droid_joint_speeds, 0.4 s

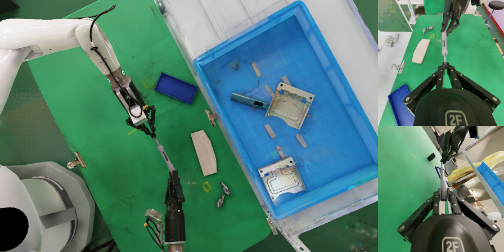R joints 52 -50 -16 32 -56 -89 -86, 402 -105 117, 35 90 -25, 57 0 82, 20. L joints -90 43 68 -63 57 72 -4, 393 64 130, 5 -76 -64, -100 -7 0, 7. Camera 500 -25 1256, 3 5 -100, 91 -41 0

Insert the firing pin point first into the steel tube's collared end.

[0.00, 0.00, 0.00, 0.00, 0.00, 0.00, 0.00, 1.00, 0.01, -0.01, 0.00, -0.03, 0.00, -0.02, -0.02, 1.00]
